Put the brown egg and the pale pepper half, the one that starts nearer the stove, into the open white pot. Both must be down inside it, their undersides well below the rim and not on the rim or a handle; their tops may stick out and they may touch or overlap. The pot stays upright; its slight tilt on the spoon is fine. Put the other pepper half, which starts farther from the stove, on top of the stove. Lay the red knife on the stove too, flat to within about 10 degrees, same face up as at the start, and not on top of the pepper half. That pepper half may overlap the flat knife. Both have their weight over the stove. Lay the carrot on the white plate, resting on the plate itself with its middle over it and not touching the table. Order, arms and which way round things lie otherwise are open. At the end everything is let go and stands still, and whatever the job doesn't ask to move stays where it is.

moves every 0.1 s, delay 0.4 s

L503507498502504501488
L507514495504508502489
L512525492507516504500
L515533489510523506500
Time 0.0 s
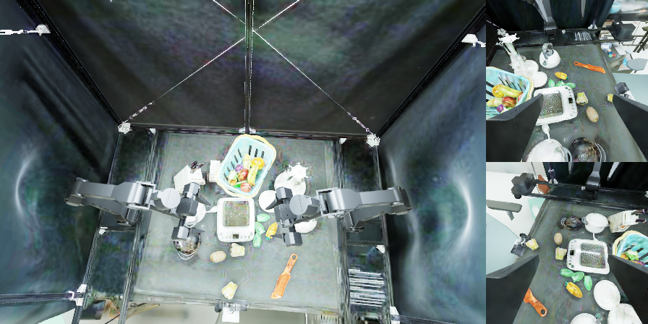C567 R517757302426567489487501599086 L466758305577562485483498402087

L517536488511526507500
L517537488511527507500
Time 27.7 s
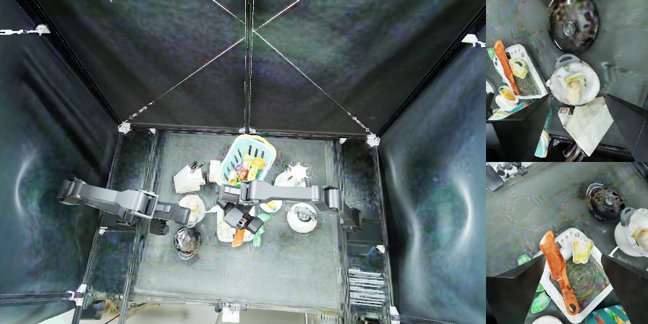C567 R486800309466588468423493563069 L433797318531594513408526529069

hold
hold
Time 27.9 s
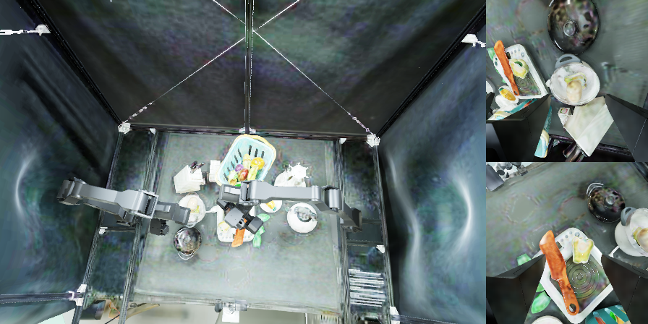C567 R486800309466588468423493563069 L433797318531594513408526529069

hold
hold
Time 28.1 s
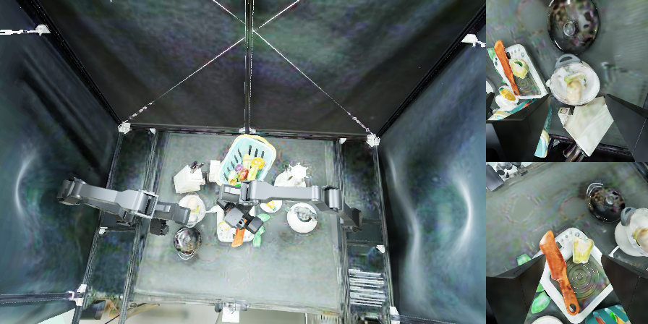C567 R486800309466588468423493563069 L433797318531594513408526529069

hold
hold
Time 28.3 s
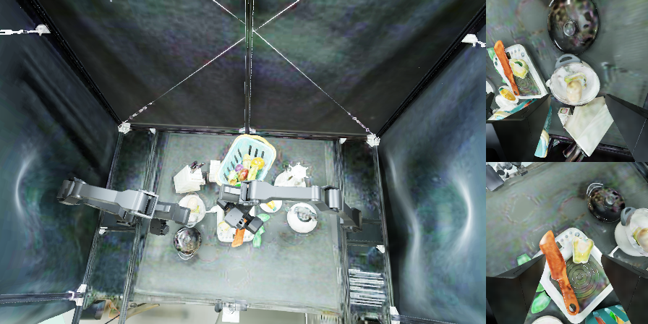C567 R486800309466588468423493563069 L433797318531594513408526529069

hold
hold
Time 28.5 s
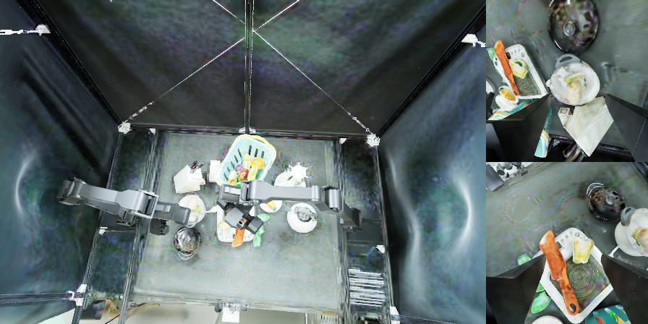C567 R486800309466588468423493563069 L433797318531594513408526529069

hold
hold
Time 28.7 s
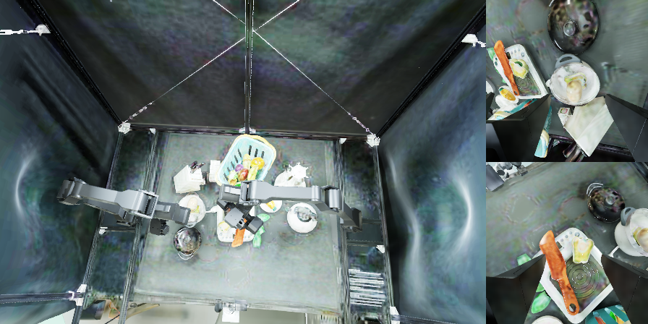C567 R486800309466588468423493563069 L433797318531594513408526529069

done
